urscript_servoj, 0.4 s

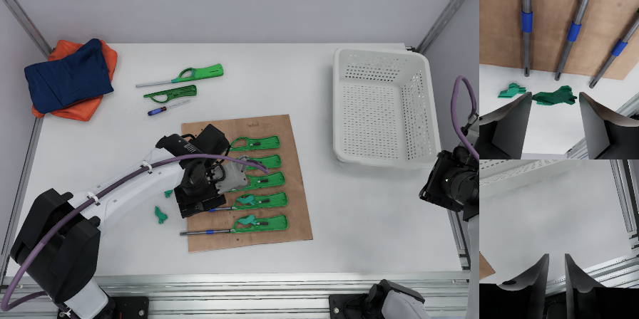R joints -22 65 62 -57 1 0, 226 -400 185, 45 -20 -87, -40 -92 0, 20. L joints -39 104 74 -57 3 34, 244 127 58, -2 -8 -100, -96 -29 4, 51. Camera 10 10 870, 39 -2 -92, -1 -100 1
servoj([-0.3900, 1.1284, 1.0793, -1.0029, 0.0104, 0.0057]) # right
rq_move(199) # right
servoj([-0.6871, 1.8211, 1.2867, -0.9968, 0.0598, 0.5922]) # left
rq_move(111) # left

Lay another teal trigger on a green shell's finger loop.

rq_move(203) # right
servoj([-0.7540, 2.0499, 1.6434, -0.9927, -0.0672, -0.2937]) # left
rq_move(146) # left
